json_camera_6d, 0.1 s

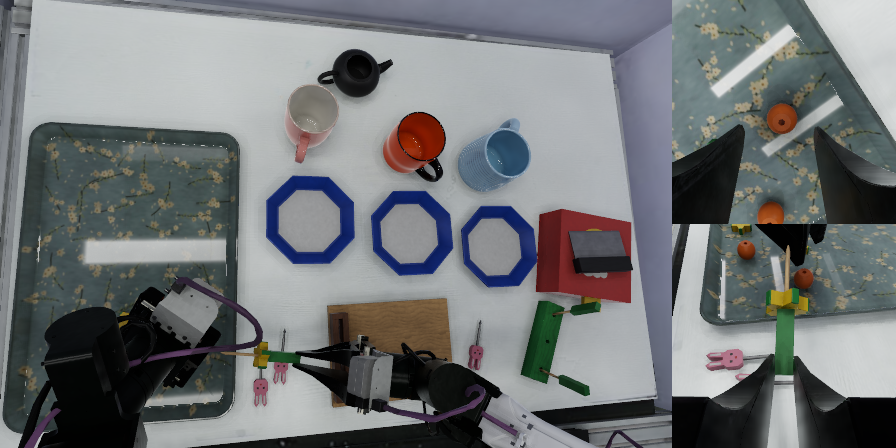R -47 193 599, -99 -13 -5, 12 -98 16, 13. L -214 138 588, 19 -40 90, 81 59 9, 51. Camera 708, 21 -15 -97
{"right": {"position": [-0.047, 0.193, 0.599], "rotation": [0.072, -0.147, -0.986, 0.121, -0.980, 0.155], "gripper": 0.013}, "left": {"position": [-0.214, 0.138, 0.588], "rotation": [0.559, -0.707, -0.434, 0.806, 0.585, 0.085], "gripper": 0.051}}

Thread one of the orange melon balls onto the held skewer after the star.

{"right": {"position": [-0.048, 0.195, 0.599], "rotation": [0.076, -0.145, -0.987, 0.120, -0.981, 0.154], "gripper": 0.000}, "left": {"position": [-0.213, 0.139, 0.588], "rotation": [0.554, -0.710, -0.433, 0.809, 0.582, 0.081], "gripper": 0.050}}
